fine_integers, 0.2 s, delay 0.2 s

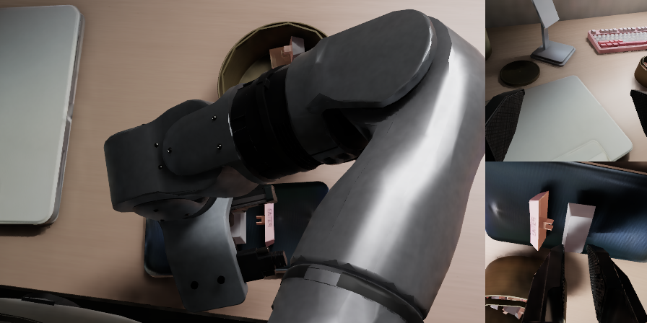R 188 -10 35, 15 0 -99, -31 95 -5, 16. L 169 279 190, 90 -36 -26, -36 -93 3, 82. Camera 20 -212 708, 28 27 -92, 17 -96 -23
18823,-1026,3467,-4699,29549,-406,1586,16880,27932,18959,22747,-3981,17393,8220

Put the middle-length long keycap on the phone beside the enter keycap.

18592,-798,3223,-4749,29533,-168,888,16875,27916,18972,22742,-3994,17393,8220
